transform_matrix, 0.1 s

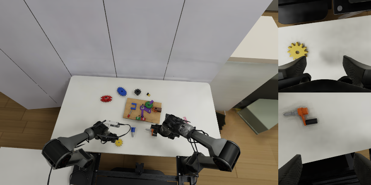R 150 -141 160, 1 1 -100, -28 -96 -2, 69. L 135 207 57, -1 1 -100, 15 99 1, 77. Camera -95 6 1091, 49 0 -87, 3 -100 1
right matrix: 0.959 -0.282 0.011 0.150 -0.282 -0.959 0.013 -0.141 0.007 -0.016 -1.000 0.160; gripper: 0.069
left matrix: -0.988 0.152 -0.006 0.135 0.152 0.988 0.011 0.207 0.008 0.010 -1.000 0.057; gripper: 0.077

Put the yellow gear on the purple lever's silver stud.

right matrix: 0.960 -0.282 0.006 0.149 -0.282 -0.960 0.007 -0.141 0.004 -0.009 -1.000 0.159
left matrix: -0.988 0.152 -0.006 0.135 0.152 0.988 0.010 0.207 0.008 0.009 -1.000 0.057
